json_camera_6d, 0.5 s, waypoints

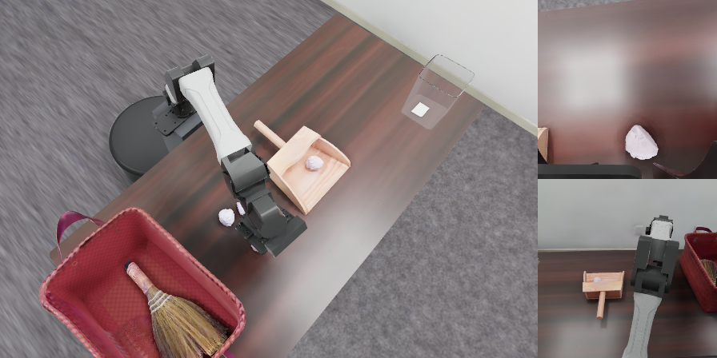R -16 123 931, 27 63 73, -74 62 -26, 58. Camera 959, 1 -45 -89
{"arm": {"position": [-0.016, 0.123, 0.931], "rotation": [0.615, 0.471, -0.633, -0.743, 0.616, -0.263], "gripper": 0.058}}

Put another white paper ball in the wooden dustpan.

{"arm": {"position": [-0.031, 0.130, 0.928], "rotation": [0.598, 0.490, -0.634, -0.770, 0.572, -0.283], "gripper": 0.058}}
